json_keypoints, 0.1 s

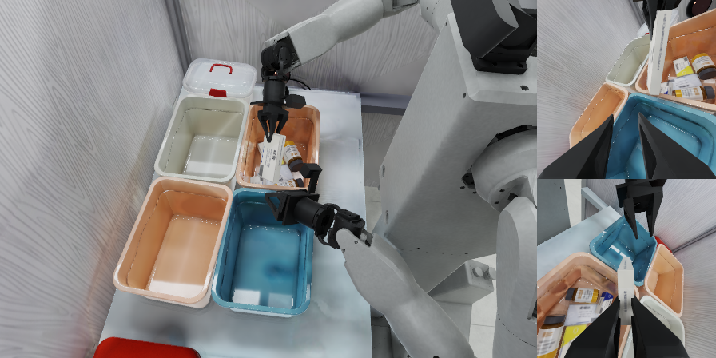R 408 -166 276, -4 80 -59, 77 40 49, 12. L 385 2 269, 74 -55 -39, -66 -48 -58, 36. Camera 351 451 1030, 6 -54 -84, -99 -11 0
{"right": {"points": [412.2, -262.7, 347.3, 395.6, -172.6, 268.3, 420.1, -159.9, 283.8]}, "left": {"points": [295.8, 67.3, 316.5, 366.0, -11.5, 253.1, 403.0, 15.1, 285.5]}}

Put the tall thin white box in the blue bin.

{"right": {"points": [416.8, -254.1, 342.9, 403.1, -157.7, 271.2, 425.3, -147.2, 287.0]}, "left": {"points": [298.0, 57.1, 325.7, 361.8, -23.8, 258.2, 400.3, -1.7, 290.4]}}
